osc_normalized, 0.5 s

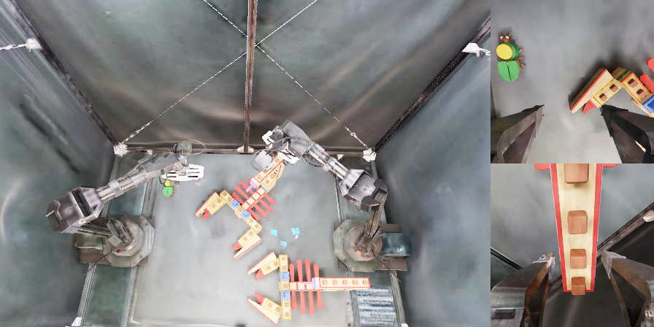R 277 -126 239, -3 -5 -100, 72 69 -5, 48. L 195 221 174, 7 -10 -99, 1 -100 10, 64. Camera -220 17 1235, 43 -1 -90, 2 -100 2

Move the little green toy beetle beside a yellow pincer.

[0.000, 0.000, 0.000, 0.000, 0.000, 0.000, -0.37, 0.102, 0.330, -0.229, 0.074, 0.047, -0.007, -0.91]
